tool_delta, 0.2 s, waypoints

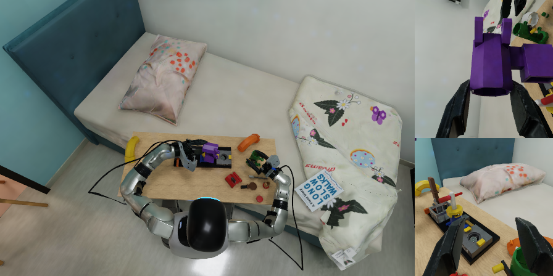R 227 935 424, -70 0 71, 71 1 70, 58. L 4 840 423, 94 21 28, -11 93 -34, 43. Camera 1226, 2 87 48, 100 -2 0

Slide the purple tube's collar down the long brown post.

R500500500500500500501 L495530502458497534458
